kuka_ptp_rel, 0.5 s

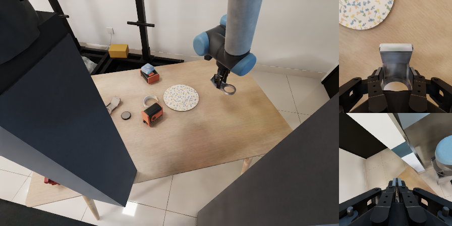R joints -143 -125 105 -61 -126 151, 158 -145 1052, 26 -54 -80, -87 22 -44, 1. L joints -224 4 71 -167 -98 -107, 533 -124 140, -6 -13 -99, 89 -46 1, 45. Camera -120 -1 716, 58 13 -80, 21 -98 0

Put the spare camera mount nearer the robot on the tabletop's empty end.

R: PTP_REL {A1 25.62, A2 2.30, A3 -16.11, A4 23.35, A5 0.36, A6 1.76}
R: GRIP(0.3)
L: PTP_REL {A1 -0.53, A2 15.64, A3 -26.37, A4 10.79, A5 -0.15, A6 -1.85}
L: GRIP(4.9)
